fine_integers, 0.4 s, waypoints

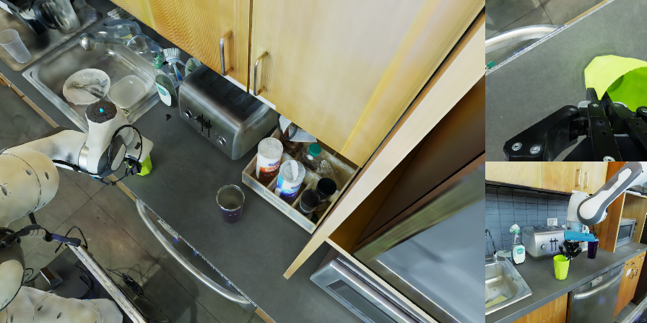R 411 245 220, 4 8 -100, 48 87 9, 6. Camera 276 -331 1181, 35 30 -89, 66 -75 1
41095,24510,22017,7774,30252,1391,601

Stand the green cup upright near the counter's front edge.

40703,24332,22016,7831,30215,1379,0
